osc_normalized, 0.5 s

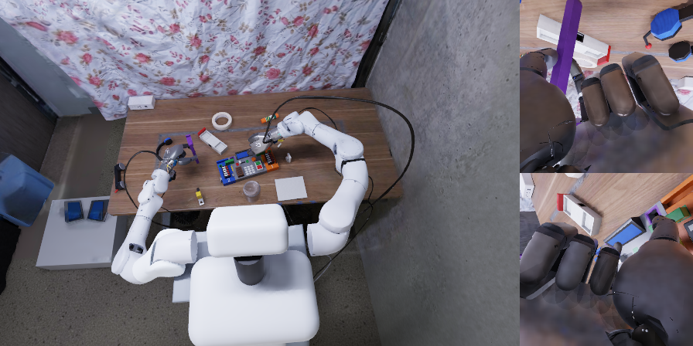R 596 -27 102, 55 20 -81, 24 -97 -8, 55, tips -51 -123 239, -51 -189 243, -20 -140 138, -1 -142 133, 16 -149 128. L 569 275 113, 23 -53 -82, 91 41 -2, 11, tips -80 151 210, -80 176 215, -43 152 124, -25 150 119, -8 162 112. Camera -192 -21 1305, 47 -1 -88, -6 -100 -1

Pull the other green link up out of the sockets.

[0.028, -0.097, -0.049, 0.000, 0.000, 0.000, -0.23, 0.000, 0.000, 0.000, 0.000, 0.000, 0.000, 0.000, 0.000, 0.000, 0.000, 0.000, 0.000, 0.000, 0.000, 0.000, 0.000, 0.000, 0.000, 0.000, 0.000, 0.000, 1.00, 0.000, 0.000, 0.000, 0.000, 0.000, 0.000, 0.000, 0.000, 0.000, 0.000, 0.000, 0.000, 0.000, 0.000, 0.000]
